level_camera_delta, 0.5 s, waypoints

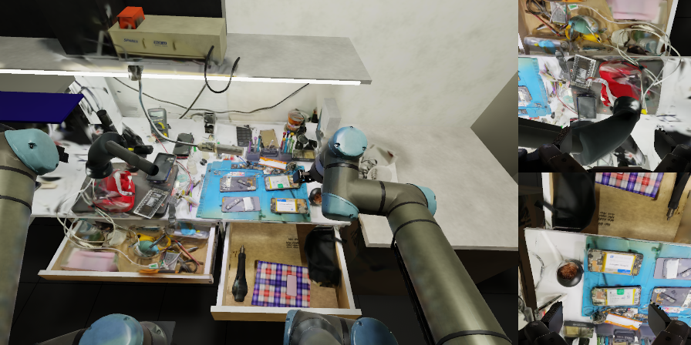R 195 643 519, -2 92 39, -100 1 -8, 88. L -528 483 455, 2 87 49, -100 2 1, 87. Camera 920, 2 76 65, 100 -3 0

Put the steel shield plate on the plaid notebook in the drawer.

R368635558489490499500
